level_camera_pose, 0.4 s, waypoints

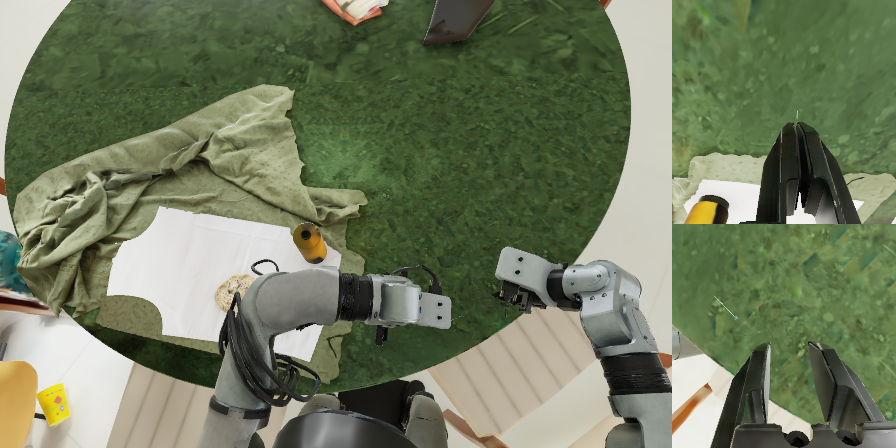R 225 642 122, -46 87 18, 39 2 92, 26. L 36 673 83, 1 100 0, -13 1 -99, 1. Camera 712, -9 93 36, 100 9 0
R556661280454587518539502592026 L509668271501600500487501401001

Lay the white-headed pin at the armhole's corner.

L470663275518598491478495403000
